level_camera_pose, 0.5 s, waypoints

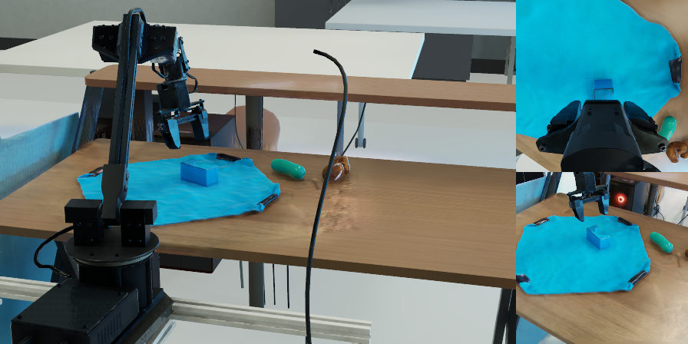R -118 379 1283, 18 98 -12, 68 -3 73, 52. Camera 453, 0 32 95, 100 0 0
R471595571518598488568497573052

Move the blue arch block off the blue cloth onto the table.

R472598572519597485566499575052
